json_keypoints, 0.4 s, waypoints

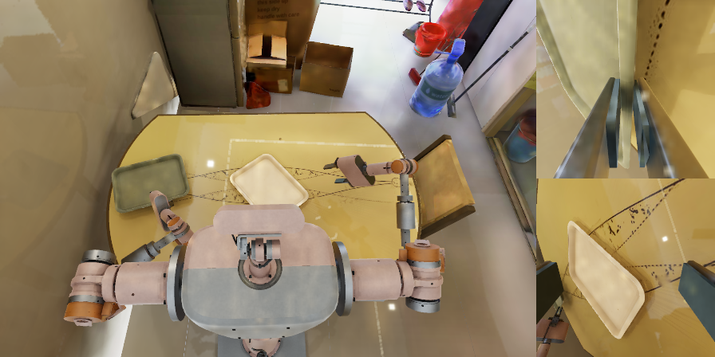R 512 -300 124, 36 60 -72, -36 -62 -70, 78. L 425 427 50, 59 50 -64, -64 -20 -74, 8. Camera -193 -1 1250, 52 -3 -85, -2 -100 2
{"right": {"points": [469.2, -372.0, 209.5, 530.1, -270.0, 157.9, 494.7, -330.4, 89.4]}, "left": {"points": [355.1, 366.5, 126.6, 416.5, 424.1, 40.0, 434.3, 429.7, 60.7]}}

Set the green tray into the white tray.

{"right": {"points": [468.2, -370.8, 207.1, 528.4, -268.6, 154.8, 492.7, -329.0, 86.9]}, "left": {"points": [361.8, 261.1, 142.0, 445.6, 282.7, 58.2, 458.7, 280.8, 73.2]}}
